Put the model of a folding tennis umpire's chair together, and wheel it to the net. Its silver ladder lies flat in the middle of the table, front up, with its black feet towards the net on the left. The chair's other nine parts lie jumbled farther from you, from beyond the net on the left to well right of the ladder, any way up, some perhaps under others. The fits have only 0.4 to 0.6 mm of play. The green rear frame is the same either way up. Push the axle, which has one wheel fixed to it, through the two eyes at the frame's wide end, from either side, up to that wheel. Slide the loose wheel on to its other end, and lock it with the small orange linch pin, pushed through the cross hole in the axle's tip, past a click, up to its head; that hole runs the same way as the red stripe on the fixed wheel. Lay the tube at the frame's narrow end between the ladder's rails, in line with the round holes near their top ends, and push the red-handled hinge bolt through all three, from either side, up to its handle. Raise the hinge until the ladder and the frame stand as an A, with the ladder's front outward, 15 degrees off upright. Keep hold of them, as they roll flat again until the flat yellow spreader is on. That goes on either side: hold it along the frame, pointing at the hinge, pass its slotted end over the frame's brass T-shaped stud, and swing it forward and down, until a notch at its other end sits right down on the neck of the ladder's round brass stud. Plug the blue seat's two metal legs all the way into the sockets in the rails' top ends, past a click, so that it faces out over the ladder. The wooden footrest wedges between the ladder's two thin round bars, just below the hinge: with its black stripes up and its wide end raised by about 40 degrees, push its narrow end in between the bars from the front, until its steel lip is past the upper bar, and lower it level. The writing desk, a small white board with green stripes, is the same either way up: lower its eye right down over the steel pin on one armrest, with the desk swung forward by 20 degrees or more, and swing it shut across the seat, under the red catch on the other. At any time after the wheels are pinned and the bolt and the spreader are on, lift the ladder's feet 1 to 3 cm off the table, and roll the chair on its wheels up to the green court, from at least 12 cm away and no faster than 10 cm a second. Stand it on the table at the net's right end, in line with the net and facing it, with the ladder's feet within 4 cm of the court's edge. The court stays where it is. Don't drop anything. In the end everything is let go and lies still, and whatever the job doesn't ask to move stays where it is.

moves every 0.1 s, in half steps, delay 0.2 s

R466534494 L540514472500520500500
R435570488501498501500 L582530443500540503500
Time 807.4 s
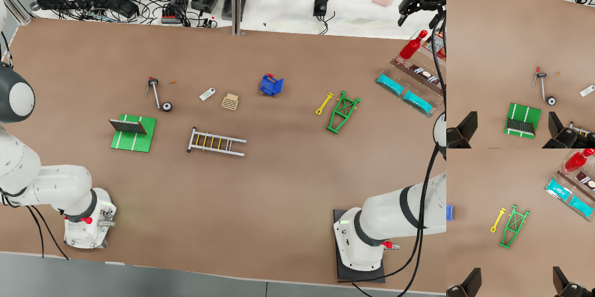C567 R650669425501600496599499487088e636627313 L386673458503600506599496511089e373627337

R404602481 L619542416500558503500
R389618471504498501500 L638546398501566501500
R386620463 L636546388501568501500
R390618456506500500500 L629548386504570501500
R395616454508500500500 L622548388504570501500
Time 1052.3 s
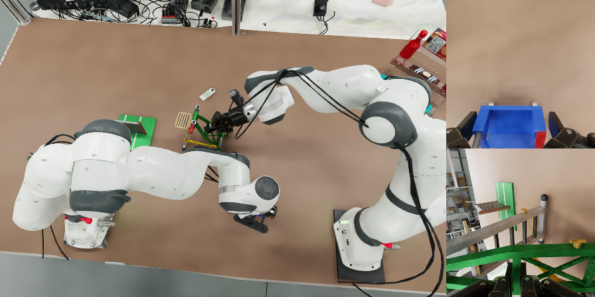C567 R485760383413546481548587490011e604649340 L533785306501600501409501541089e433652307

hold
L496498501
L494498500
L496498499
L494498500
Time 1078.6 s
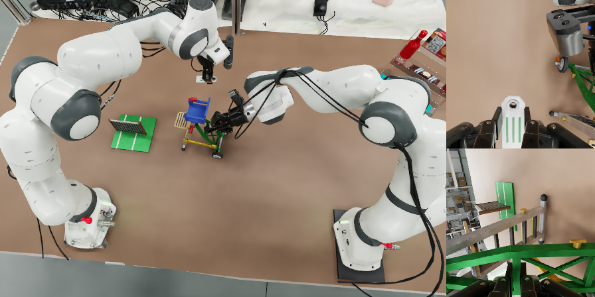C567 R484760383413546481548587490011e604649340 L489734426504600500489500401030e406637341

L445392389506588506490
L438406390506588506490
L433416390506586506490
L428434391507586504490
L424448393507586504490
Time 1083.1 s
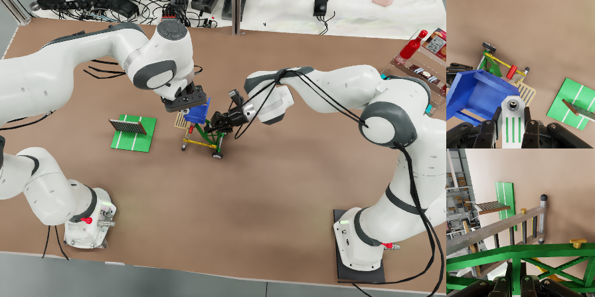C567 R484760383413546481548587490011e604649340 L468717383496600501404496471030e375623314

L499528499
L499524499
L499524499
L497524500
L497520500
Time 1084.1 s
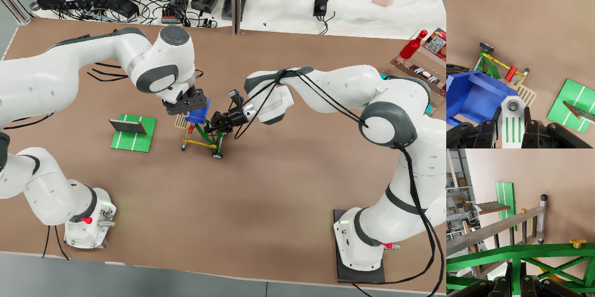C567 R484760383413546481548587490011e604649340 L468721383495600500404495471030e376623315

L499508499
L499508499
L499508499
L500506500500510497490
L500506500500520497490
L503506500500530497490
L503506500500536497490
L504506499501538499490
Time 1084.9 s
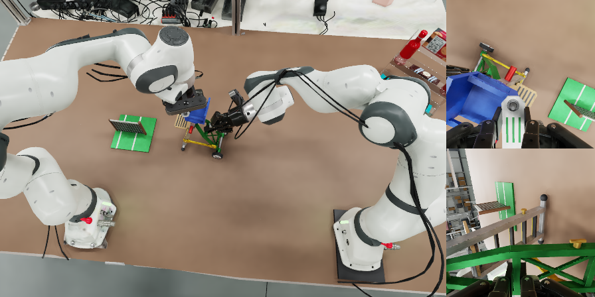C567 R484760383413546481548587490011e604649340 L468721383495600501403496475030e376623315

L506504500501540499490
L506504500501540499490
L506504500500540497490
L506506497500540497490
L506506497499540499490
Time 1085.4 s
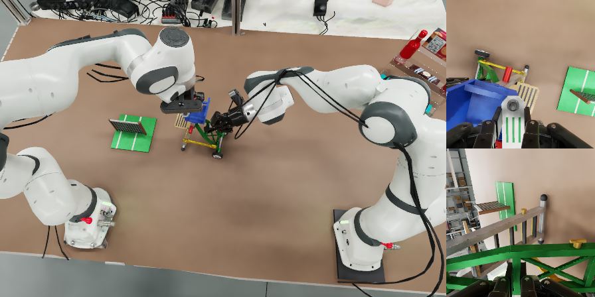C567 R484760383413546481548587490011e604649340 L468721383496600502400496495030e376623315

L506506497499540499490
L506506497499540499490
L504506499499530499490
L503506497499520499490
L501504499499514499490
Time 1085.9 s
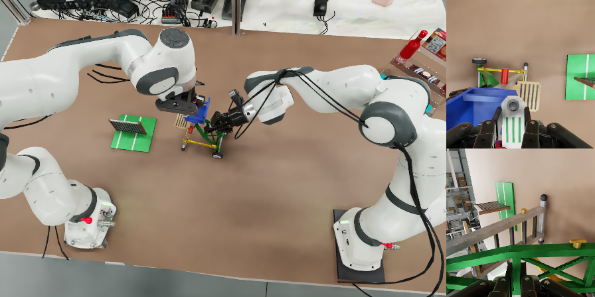C567 R484760383413546481548587490011e604649340 L469721383496600503401496517030e376623315

L501504499500510500490
L501504499500508500490
L501504499499506499490
L501504499
L501504499
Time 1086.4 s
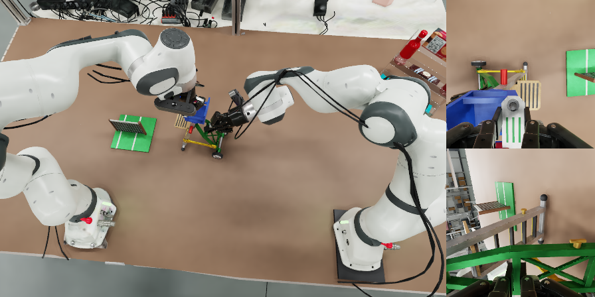C567 R484760383413546481548587490011e604649340 L469721383496600503402496522030e375623315

L501504499
L501504499
L501502499500500500515
L500498500499500501515
L500498500499500501515
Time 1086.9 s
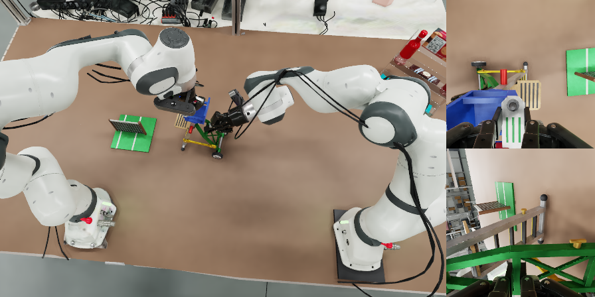C567 R484760383413546481548587490011e604649340 L469721383496600503403496523030e375623315

L500498500500500500508
L501468499
L501440499
L499434476517502500500
L494436453532504502500
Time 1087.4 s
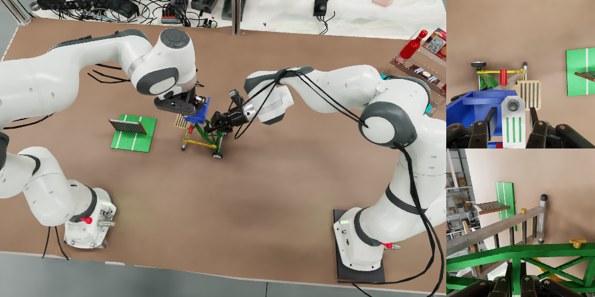C567 R484760383413546481548587490011e604649340 L469721383496600503403496523045e375623314

L487480418555504502500
L481528391571504501500
L474576378581506500500
L465604378583506500500
L464620396578506500500
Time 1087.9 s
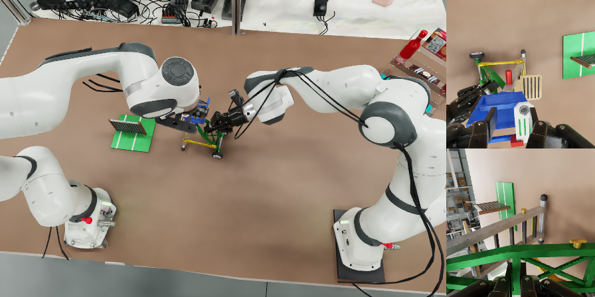C567 R484760383413546481548587490011e604649340 L472718374495595530404487526045e369623307

L466626416574504498500
L475616477552502497500
L485608528533498496500
L495596572513494496500
L501590593503492497500
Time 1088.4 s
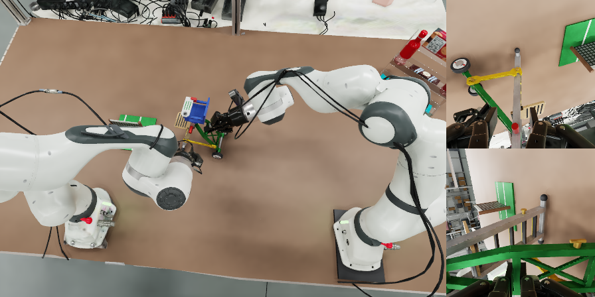C567 R484760383413546481548587490011e604649340 L467740356498571571407473525045e370624299

L504588596499492496500
L507586593497492497500
L512560567497492497500
L516536540496492496500
L519512520497492494500
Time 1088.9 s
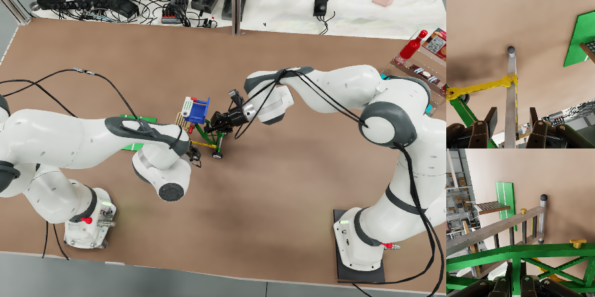C567 R484760383413546481548587490011e604649340 L464756371498567574407471524045e385624310

L520496512502494493500
L517488512503496494500
L513488513503496494500
L508490511503496494500
L504494510
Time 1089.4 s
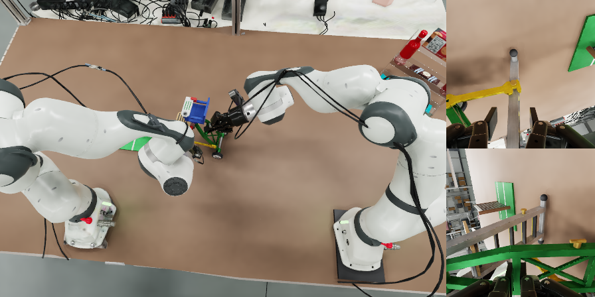C567 R484760383413546481548587490011e604649340 L465760373497569572407472523045e389625315

L501498504
hold
hold
hold
hold
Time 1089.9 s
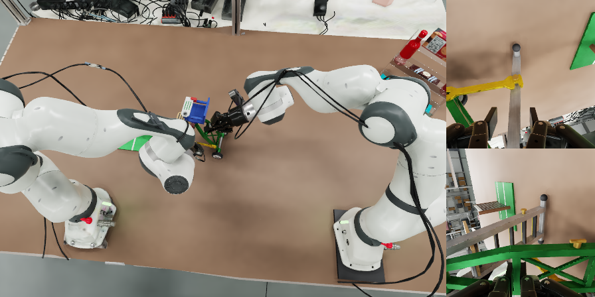C567 R484760383413546481548587490011e604649340 L466759374498568573406474521045e389625316

hold
hold
hold
hold
hold
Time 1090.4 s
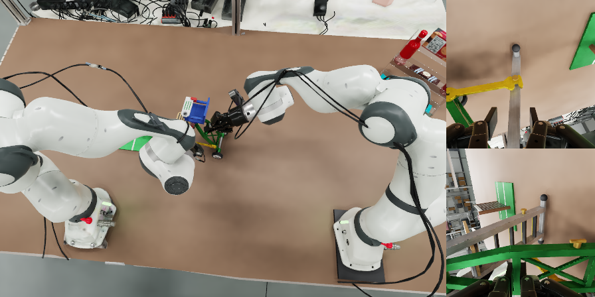C567 R484760383413546481548587490011e604649340 L466759374498568573406474521045e390625316

L500508511500500500492
L498518521500498500492
L498518518500498500495
L498524521
L500524520
L500520517
L497518517
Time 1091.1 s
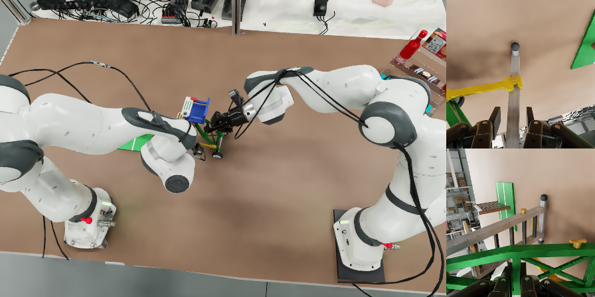C567 R484760383413546481548587490011e604649340 L466761377497567574406474521036e392626318

L497516517
L498514516
L498514516
L498516516
L497514514
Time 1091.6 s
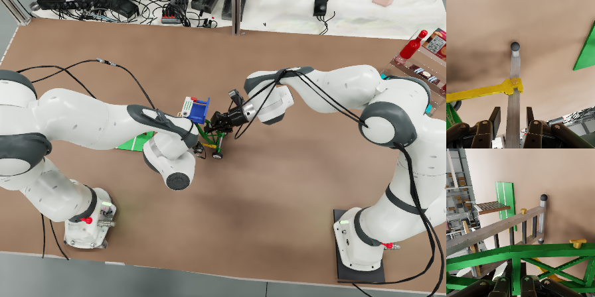C567 R484760383413546481548587490011e604649340 L466764380497568574406474521036e394627322

L497510511
L497508508
L497504506
L497502503
L497502503
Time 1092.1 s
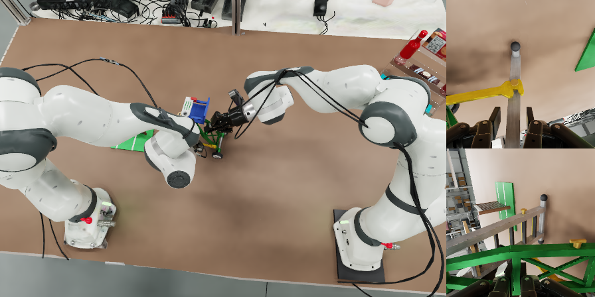C567 R484760383413546481548587490011e604649340 L466766381497568574406474520036e395627324

L497502503
hold
hold
hold
L501500496
L503500494
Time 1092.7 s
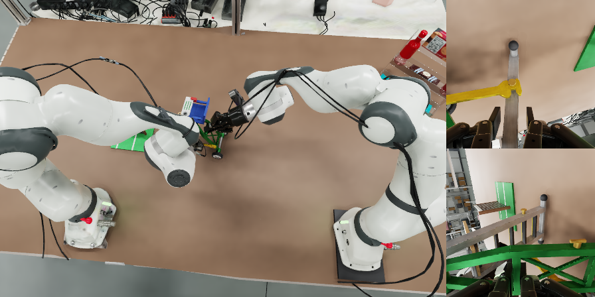C567 R484760383413546481548587490011e604649340 L465766382497568573406474520036e395628324

L501500496
hold
hold
hold
R501502501499500501514 L500500500500500500464
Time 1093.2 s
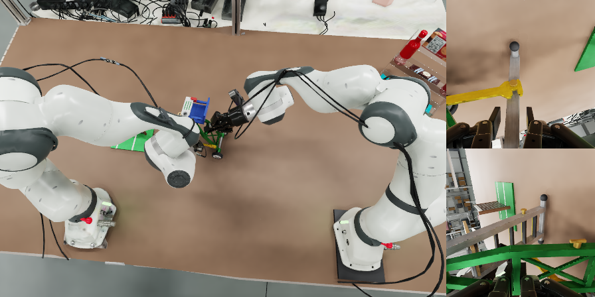C567 R484760383413546481548587490011e604649340 L466766382497568574406474520036e395628324

R501502501499500501508 L500500500500500500464
R500502500499500501508 L500498500500500500467
L500498500500500500476
R500494500 L497498500500500500484
R500494500 L497498500500500500484
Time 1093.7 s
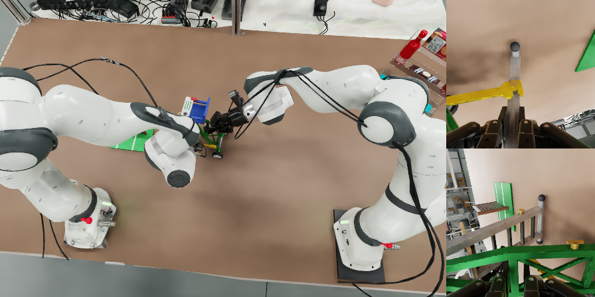C567 R484761383413546481548587489018e604650340 L466766382497568573406474520017e395628324

R500494500 L497498500500500500484
R500494500
R500494500
R500494500
R500494500
R500494500
R500494500
R500494500
R500494497
R500494497
R500496497
R508492500
R518488502
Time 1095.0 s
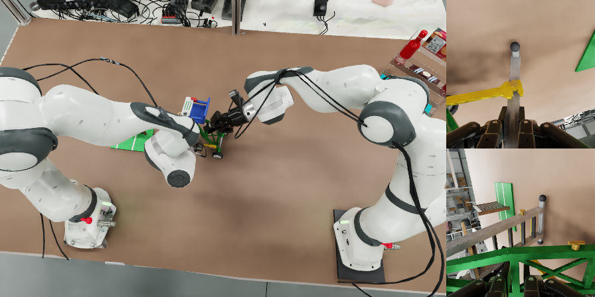C567 R484761383413545481548587489018e604650341 L466766382497568573406474520017e395628324

R530482505
R540478504
R562470507
R578466506
R574470501503500494500
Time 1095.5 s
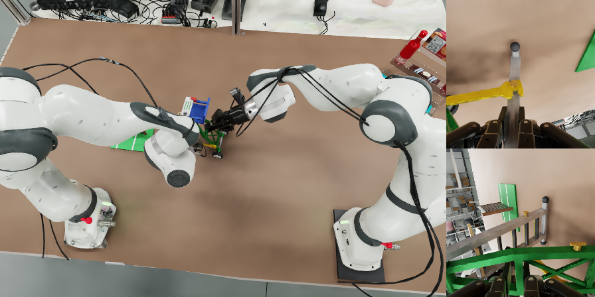C567 R486759385412543481546588489018e606649340 L466766382497568573406474521017e395628324

R571470496502498493500 L500496500501500504490
R564474486500496494500 L501494501501500507490
R558478483499496493500 L503494500501500507490
R554482484499496493500 L503492500503498509490
R546486484499498493500 L506492500503498509490
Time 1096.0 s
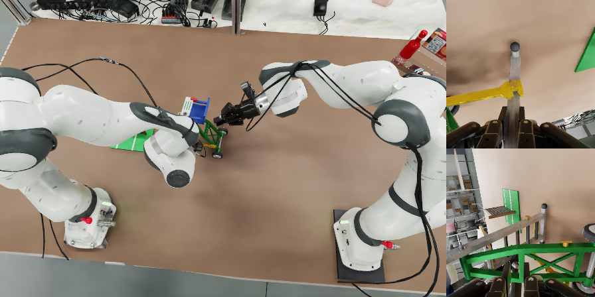C567 R495754388411543483545589490018e611644337 L466766381497568573406474521017e395627324

R533492482496498493500 L508488500504500510490
R524496479496498493500 L513486499505500514490
R519498479496498493500 L516484499505500517490
R517500480497498494500 L518482499505500517490
R516500482497498494500 L521484499505502517490
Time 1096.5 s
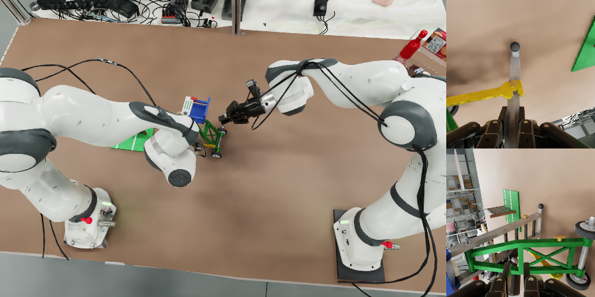C567 R500751389411543483545589490018e613641335 L465766381495568573406472520017e395627324

R517498483497498494500 L524484499507500516490
R514498486497498494500 L524486499505500514490
R510496490 L527486499505500514490
R506498494 L527490499504500513490
L524492499504500510490
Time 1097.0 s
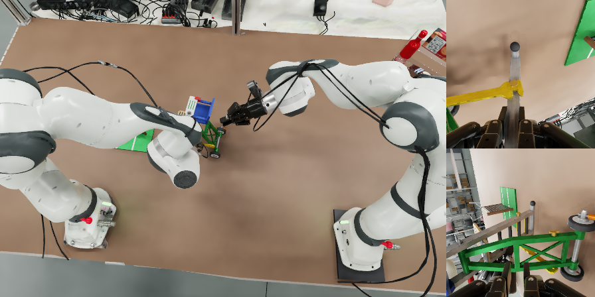C567 R501752387412545482547588490018e613640334 L465763381490566574409464520017e395627323

L521494499504498507490
L521496499503498506490
R497502503 L521496499503498506490
R497502503 L521496499
R497502503 L520498500
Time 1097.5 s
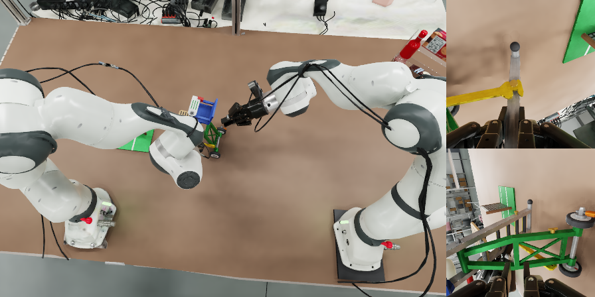C567 R502751386413546481548587489018e614639333 L466762381488566574410461520017e396628323

R496502501 L514500500
R496502501 L507502502
R496502501
R496502501 L496502501
R497502503 L493502501
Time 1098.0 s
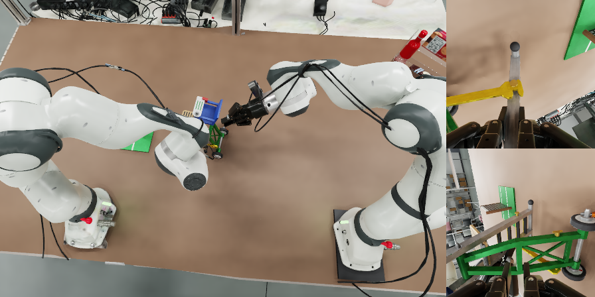C567 R502751386413546481548587489018e614639333 L469762381487564575411459519017e399629325

R497502503 L493502501
R496502504 L493502501
R496502504 L494502503
R496502504 L494502503
R496502504 L494502503
R497502506 L494502503
R499500504 L494502503
L494502503
L494502503
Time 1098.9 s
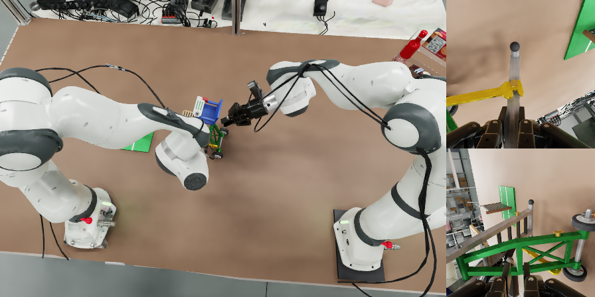C567 R502751386413545481548587489018e614640333 L469762381487564575411459519017e399629325

L496502501
L496502501
hold
hold
hold
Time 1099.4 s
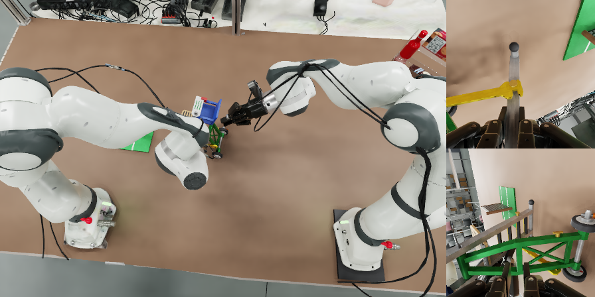C567 R502751387413545481548587489018e613640333 L468762381486564575411459519017e399629325

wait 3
L513498496501500501490
L524498493501500504490
L520498495
L516498496
L503500500501500501490
L491500503
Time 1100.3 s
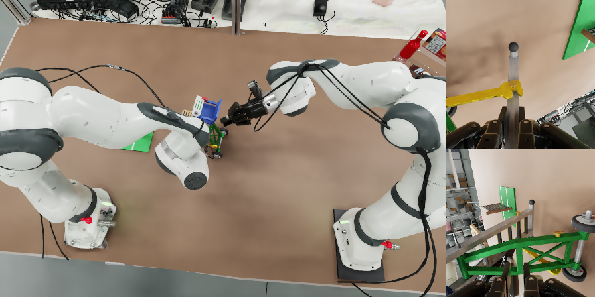C567 R502751387413545481548587489018e613640333 L469762381486564575411458519017e399629325

L480500505
L472500508501502501490
L464498509
L460498511
L457496511
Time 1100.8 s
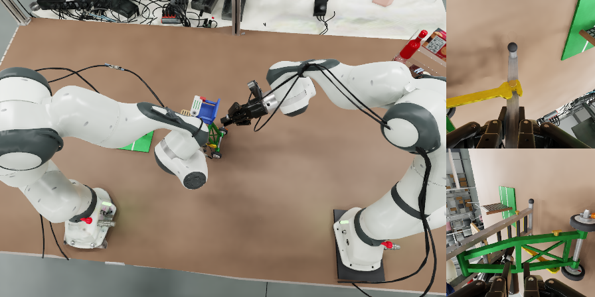C567 R502751387413545481548587489018e613640333 L467762382485564575411458519017e399629325

L457496511
L457496508
L457498508
L459498506503502500490
L459498506
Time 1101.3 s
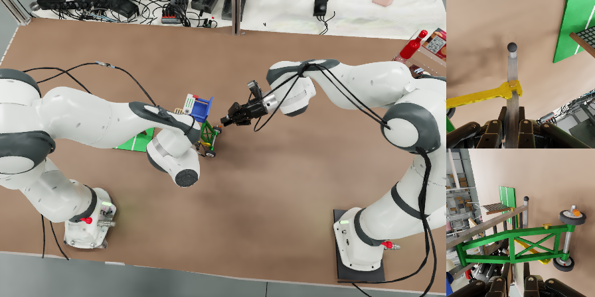C567 R502751387413545481548587489018e613640333 L460762384485565575412457519017e395627322

L460498505501500499490
L462498504
L462498504501498499490
L462498504
L462498504501498499490
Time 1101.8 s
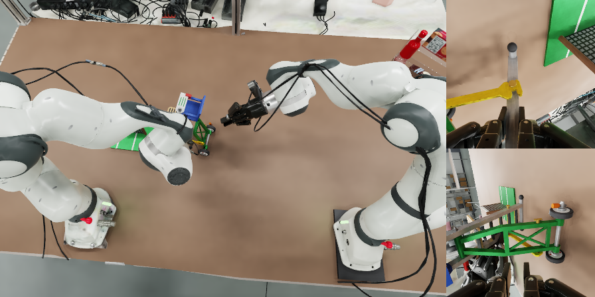C567 R502751387413545481548587489018e613640333 L454762385484564575412456518017e391626320

L462500501501498496490
L462500501501496496490
L462500501
L463500499503496497490
L463500499503494497490
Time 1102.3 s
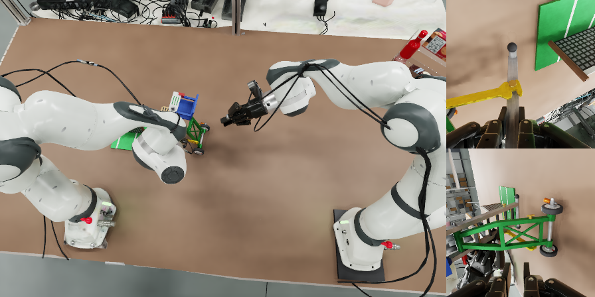C567 R502751387413545481548587489018e613640333 L448762385482564574412456516017e389625318

L463500497503494497490
L463500497500494497490
L463500494500492497490
L462500492500492497490
L466504494500492494490
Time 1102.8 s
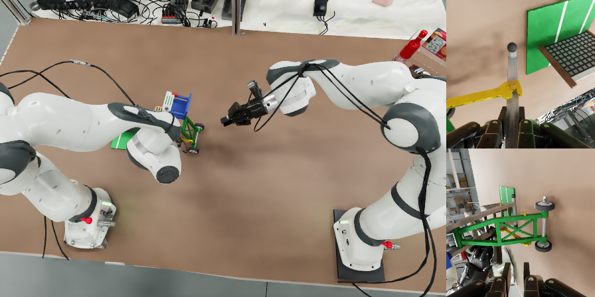C567 R502751387413545481548587489018e613640333 L442762386480564574411456514017e386624316

L472506494499494490490
L477510494499496487490
L480510497500498486490
L484510498500498486490
L486510500500500486490
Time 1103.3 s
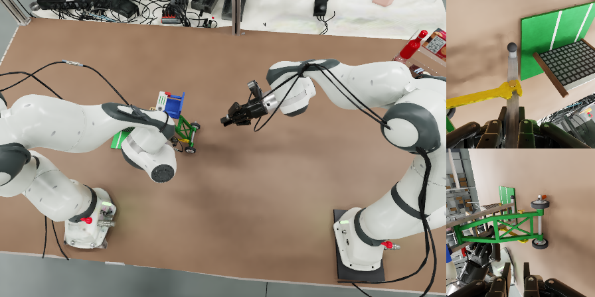C567 R502751387413545481548587489018e613640333 L437763385479565573410459511017e384624314

L489510500500500486490
L489512500502500484490
L490512501500500483490
L492512500500500483490
L494506500502502487490
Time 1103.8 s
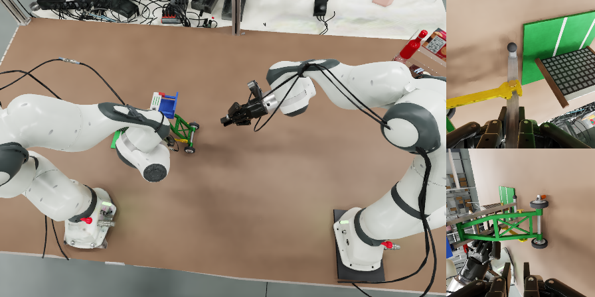C567 R502751387413545481548587489018e613640333 L435765385483567572407466511017e383624313

L496502499502502490490
L499500499502500493490
L500500497500500494490
L501500499
hold
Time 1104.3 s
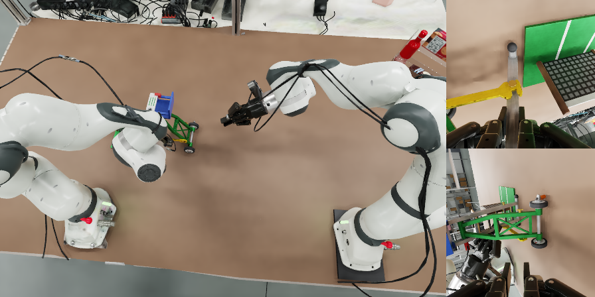C567 R502751387413545481548587489018e613640333 L434766385487568572406469511017e382624313

hold
hold
hold
hold
hold
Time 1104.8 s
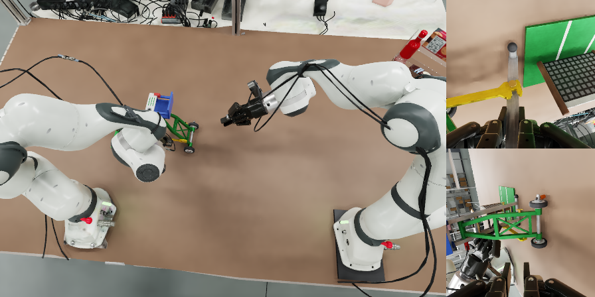C567 R502751386413545481548587489018e613640333 L434766385488568572405471511017e382624313

hold
hold
hold
L501500499501500499520
L501500499501500499520
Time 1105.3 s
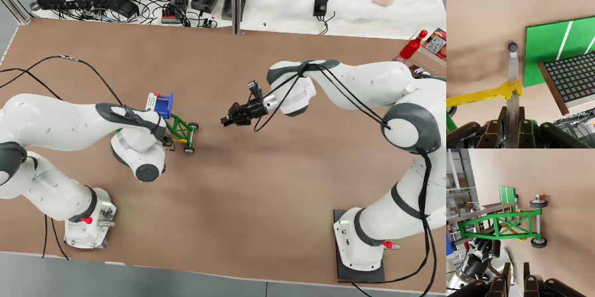C567 R502751386413545481548587489018e614640333 L434766385488568572405471511017e382624313

L501500499500500500520
L500500500501500501511
hold
hold
hold
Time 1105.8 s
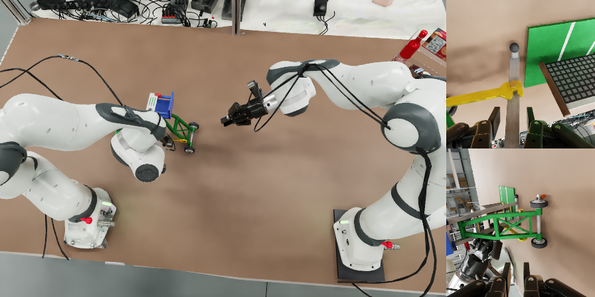C567 R502751386413545481548587490018e614640333 L434766385488568572404473511037e382624313

hold
hold
hold
hold
hold
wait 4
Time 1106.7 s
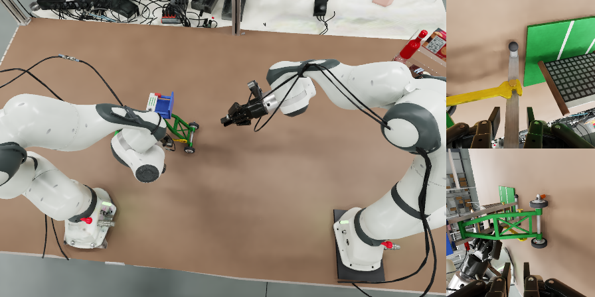C567 R502751386413545481548587490018e614640333 L434766385488568573405472511037e382624313

L502486482493498501500
L503472466486498503500
L506456452482496504500
L509440446480498500500
L508446462487500498500
L502460479493502496500
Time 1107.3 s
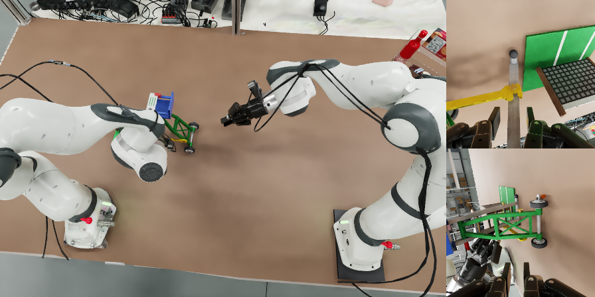C567 R502751386413545481548587490018e614640333 L435765381484572568405469510037e379623309

L497478491496502496500
L494490494496502496500
L496496496494500497500
L500498497494500497500
L501496499
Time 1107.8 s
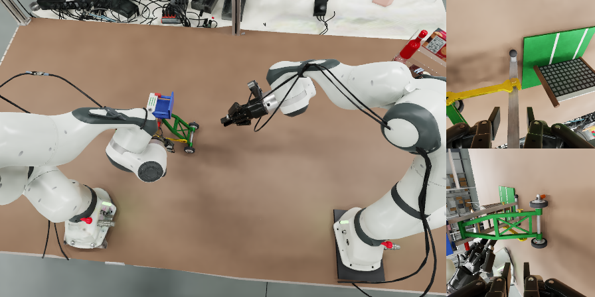C567 R502751386413545481548587490018e614640333 L435759377484573566405469510037e373623302

L501496499
hold
hold
hold
hold
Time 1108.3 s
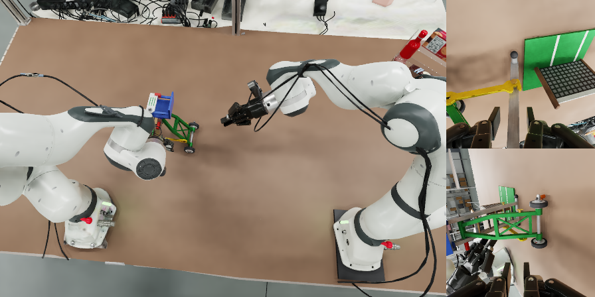C567 R502751386413545481548587490018e614640333 L435759377485575565405471511037e371624301

hold
hold
hold
hold
hold
